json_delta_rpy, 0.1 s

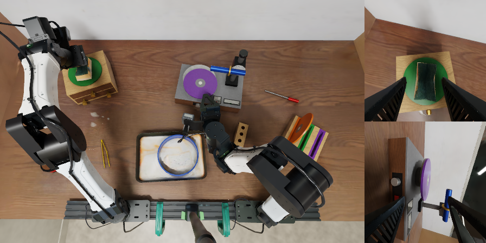R 377 -48 110, 97 14 -21, 21 4 98, 80. L 530 441 169, 56 15 -82, 25 -97 0, 65. Camera 64 35 786, 34 0 -94, 0 -100 0

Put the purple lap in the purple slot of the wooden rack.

{"right": {"position": {"x": 4.3, "y": 0.3, "z": 0.4}, "rotation": {"roll": 0.0, "pitch": -0.4, "yaw": -0.5}, "grip": 0.87}, "left": {"grip": 0.70}}
